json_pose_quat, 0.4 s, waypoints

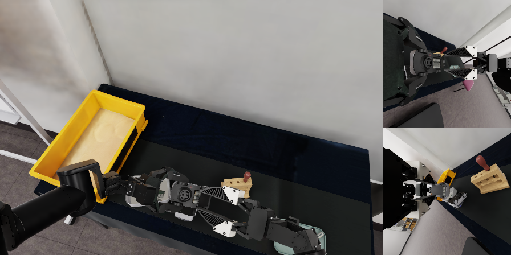R 436 71 228, 19 87 -46, -90 -4 -44, 47. L 450 126 193, 31 -78 -55, -90 -5 -44, 76. Camera 179 20 1058, 51 17 -84, 31 -95 0
{"right": {"position": [0.436, 0.071, 0.228], "rotation": [0.476, -0.688, 0.505, 0.210], "gripper": 0.047}, "left": {"position": [0.450, 0.126, 0.193], "rotation": [0.152, 0.566, -0.673, 0.451], "gripper": 0.076}}

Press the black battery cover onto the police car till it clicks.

{"right": {"position": [0.439, 0.070, 0.220], "rotation": [0.475, -0.689, 0.505, 0.210], "gripper": 0.000}, "left": {"gripper": 0.036}}
